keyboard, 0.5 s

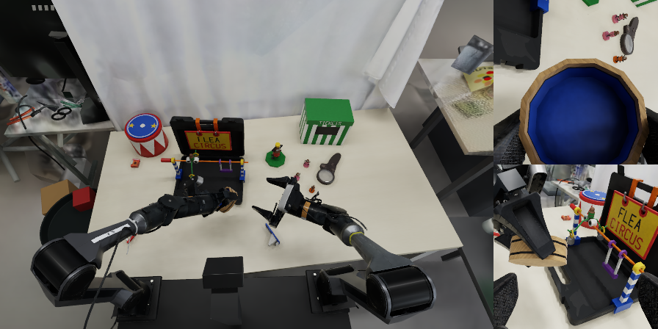R 54 726 358, -84 26 47, 45 -14 88, 94. L -70 781 360, 65 65 39, 69 -72 5, 80. Camera 950, 0 84 54, 100 0 0

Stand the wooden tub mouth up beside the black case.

R> d25 f32 w16 k9 e1 l6 L> a24 f43 s3 i5 e2 j13 x11
